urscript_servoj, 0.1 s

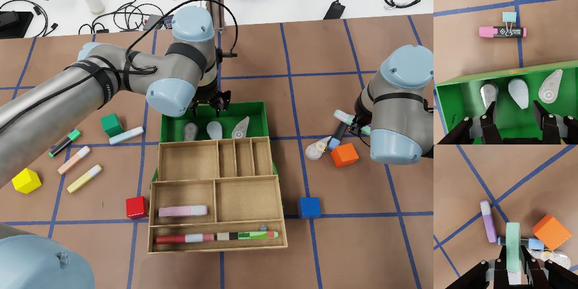R joints 78 -79 119 -144 -96 111, 548 -382 99, 18 -14 -97, -81 54 -22, 24. L joints -109 -120 -86 -64 90 -14, 590 30 111, 0 0 -100, -8 -100 0, 58. Camera 183 -30 793, 41 4 -91, -1 -100 -5
servoj([1.3548, -1.3739, 2.0828, -2.5068, -1.6671, 1.9357]) # right
rq_move(187) # right
servoj([-1.9064, -2.0927, -1.4937, -1.1191, 1.5743, -0.2514]) # left
rq_move(88) # left

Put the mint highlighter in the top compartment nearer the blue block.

servoj([1.4864, -1.5612, 2.0927, -2.2702, -1.6883, 1.9142]) # right
rq_move(255) # right
servoj([-1.7704, -1.9587, -1.6151, -1.1308, 1.5737, 0.0166]) # left
rq_move(136) # left
